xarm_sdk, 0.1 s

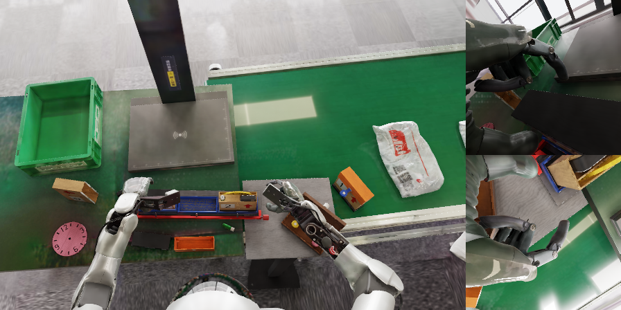R 461 -169 141, 3 73 -68, 100 -3 1, 58, tips 23 105 123, 22 173 124, 2 108 56, -15 114 66, -36 110 60. L 475 263 139, 0 -1 -100, -100 4 0, 70, tips 22 -101 130, 23 -184 126, 2 -109 60, -15 -115 69, -37 -114 64. Camera 73 -34 1300, 43 -1 -90, -3 -100 -1
right.set_servo_cartesian([460.6, -168.9, 141.0, 179.2, -47.1, 88.7])
right.set_gripper_position(539)
right.move_thumb(22.5, 105.2, 122.7)
right.move_index(22.4, 172.9, 123.7)
right.move_middle(1.8, 107.6, 56.2)
right.move_ring(-14.9, 114.3, 65.7)
right.move_little(-36.0, 109.9, 60.4)
left.set_servo_cartesian([475.4, 263.1, 138.7, 179.9, -0.3, -92.1])
left.set_gripper_position(647)
left.move_thumb(21.9, -101.5, 129.7)
left.move_index(22.6, -183.6, 125.7)
left.move_middle(1.7, -109.1, 60.2)
left.move_ring(-14.8, -114.9, 68.7)
left.move_little(-36.9, -114.3, 64.4)

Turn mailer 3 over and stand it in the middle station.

right.set_servo_cartesian([460.7, -169.1, 141.1, 179.1, -47.0, 88.8])
right.set_gripper_position(582)
right.move_thumb(22.5, 106.0, 122.2)
right.move_index(22.4, 172.3, 123.8)
left.set_servo_cartesian([475.4, 262.1, 133.8, 179.9, -0.6, -92.1])
left.set_gripper_position(684)
left.move_thumb(21.8, -102.3, 129.3)
left.move_index(22.6, -183.2, 125.8)
left.move_middle(1.7, -109.1, 60.1)
